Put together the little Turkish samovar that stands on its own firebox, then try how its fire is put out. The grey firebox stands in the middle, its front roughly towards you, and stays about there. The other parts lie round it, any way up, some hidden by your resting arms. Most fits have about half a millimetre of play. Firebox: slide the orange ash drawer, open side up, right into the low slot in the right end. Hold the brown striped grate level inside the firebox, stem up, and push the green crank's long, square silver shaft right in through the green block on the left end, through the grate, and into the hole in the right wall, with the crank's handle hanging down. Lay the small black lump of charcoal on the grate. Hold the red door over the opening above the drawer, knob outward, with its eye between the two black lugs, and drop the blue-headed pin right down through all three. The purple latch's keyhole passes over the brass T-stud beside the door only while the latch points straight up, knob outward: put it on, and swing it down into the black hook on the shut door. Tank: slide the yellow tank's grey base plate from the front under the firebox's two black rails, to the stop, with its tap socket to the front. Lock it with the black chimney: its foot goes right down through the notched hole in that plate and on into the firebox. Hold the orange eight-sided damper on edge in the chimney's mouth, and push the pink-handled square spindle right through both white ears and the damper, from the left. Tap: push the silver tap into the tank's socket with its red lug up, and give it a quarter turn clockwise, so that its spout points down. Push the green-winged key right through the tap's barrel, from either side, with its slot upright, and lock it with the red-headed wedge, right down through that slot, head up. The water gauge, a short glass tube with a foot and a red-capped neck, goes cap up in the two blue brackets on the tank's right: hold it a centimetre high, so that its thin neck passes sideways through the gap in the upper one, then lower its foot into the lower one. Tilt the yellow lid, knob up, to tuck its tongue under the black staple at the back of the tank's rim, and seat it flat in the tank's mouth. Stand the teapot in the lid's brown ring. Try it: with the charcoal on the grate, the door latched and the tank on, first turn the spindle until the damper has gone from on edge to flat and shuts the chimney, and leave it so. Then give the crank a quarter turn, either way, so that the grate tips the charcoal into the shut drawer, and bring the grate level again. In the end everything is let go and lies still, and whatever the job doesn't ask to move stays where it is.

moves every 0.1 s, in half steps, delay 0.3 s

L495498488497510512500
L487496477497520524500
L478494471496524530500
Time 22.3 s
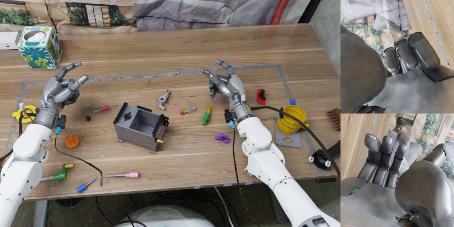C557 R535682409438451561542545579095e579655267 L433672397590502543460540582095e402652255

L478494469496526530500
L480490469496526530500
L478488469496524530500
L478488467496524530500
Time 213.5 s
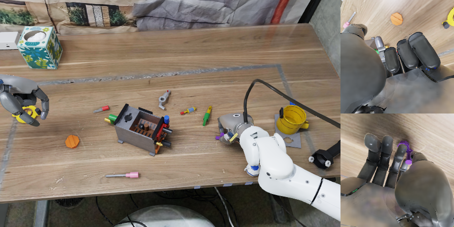C557 R545713364450586511522500597010e610632263 L411666352515588454515544589021e374614261

R500478500
R500458500
R500454528504492496493
R502462556508484495493
R509476575510478493493
R515486579508476493493
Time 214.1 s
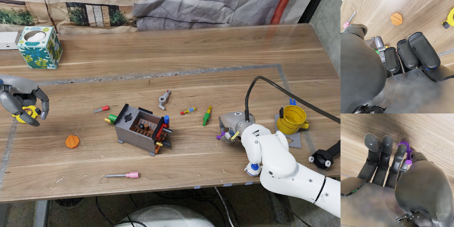C557 R545708364451586510520500598010e610630264 L411666352515588454515544589021e374614261

R516490569506480492493
R520490571506478492493
R517490575506470494493
R517490555504480496493
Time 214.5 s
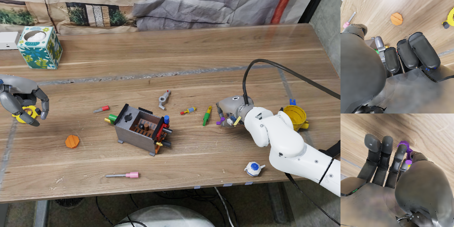C557 R547705378454588507504494600010e611627270 L411666352515588454515544589021e374614261

R523488548500480496493
R519492543498470496493
R535490544498468496493
R540488535496468498493
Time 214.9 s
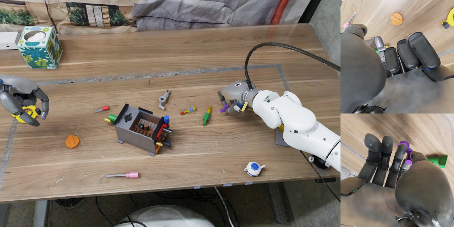C557 R549705387456590500486493599010e609624276 L411666352515588454515544589021e374614261

R539492512492468501493
R538492498490468503493
R535494484490472507493
R525494478490478507493
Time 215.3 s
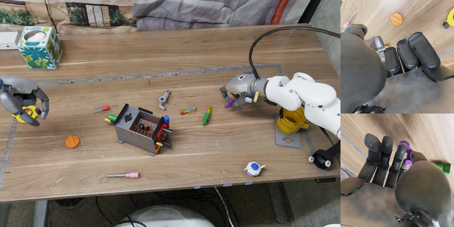C557 R556704391458590485462497592010e607621285 L411666352515588454515544589021e374614261

R521498477492482505493
R509508491496490504493
R500516502
R494518502
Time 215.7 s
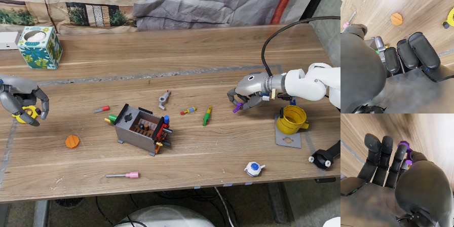C557 R562704386458586471446502584010e604618292 L411666352515588454515544589021e374614261

R494516500
R496514500
R496514500
R494514500498498502493
